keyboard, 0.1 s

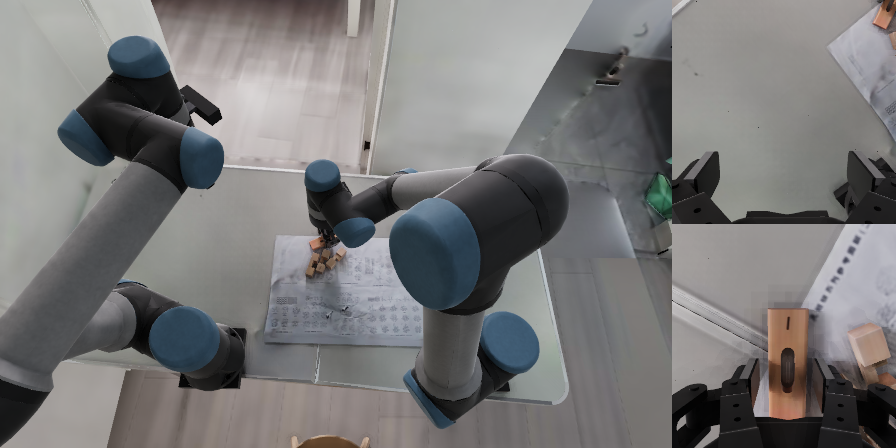R -30 981 491, 0 100 0, 44 0 -90, 38. L -297 687 494, -1 100 0, 75 1 -66, 85. Camera 1008, 0 88 47, 100 0 0

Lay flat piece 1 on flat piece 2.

-
